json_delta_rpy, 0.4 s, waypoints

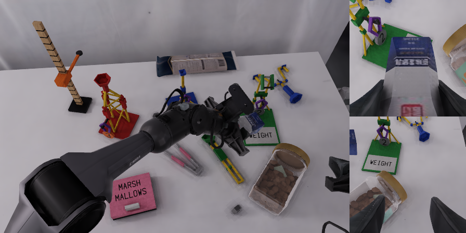R 229 -325 200, 78 5 -63, 6 -100 0, 46. L 367 -147 128, 32 -62 -72, -92 -39 -8, 45. Camera 3 5 707, 58 1 -82, -4 -100 -4

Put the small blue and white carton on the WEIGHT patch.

{"right": {"position": {"x": 2.3, "y": -1.1, "z": 4.5}, "rotation": {"roll": 0.0, "pitch": -1.1, "yaw": -0.5}}, "left": {"position": {"x": 34.3, "y": -68.4, "z": -15.1}, "rotation": {"roll": -12.7, "pitch": -1.0, "yaw": -12.1}, "grip": 0.39}}
